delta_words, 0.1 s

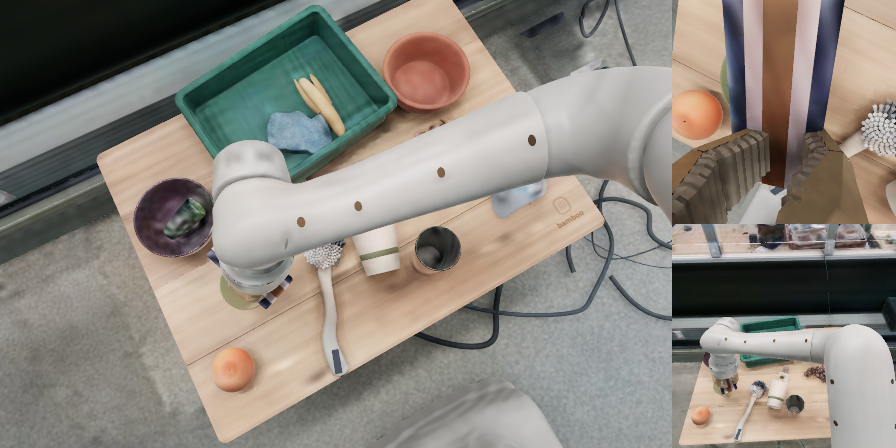R -104 735 104, -15 97 -19, 60 24 77, 49. Camera 860, 0 97 25, 100 0 0

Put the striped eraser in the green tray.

R up 3 tipaway 0 close 7
